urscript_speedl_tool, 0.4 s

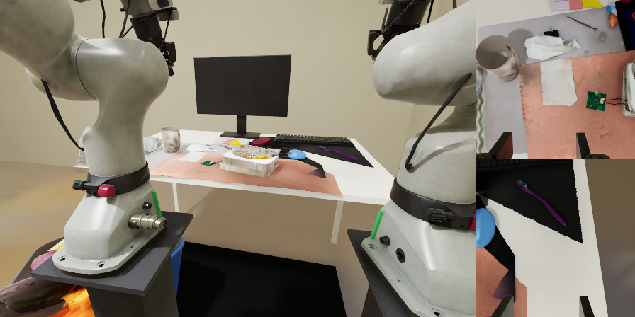R 426 -35 693, 11 89 44, 95 3 -30, 57. L -251 -24 812, 12 90 43, 93 4 -35, 55. Camera 333, 0 33 94, 100 0 0

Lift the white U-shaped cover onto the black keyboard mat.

speedl(in_tool([-0.102, -0.224, 0.100, -0.26, -0.18, 1.02]), a=5) # right
rq_move(87) # right
speedl(in_tool([0.022, 0.012, 0.172, -0.27, -0.20, 1.08]), a=5) # left
rq_move(166) # left
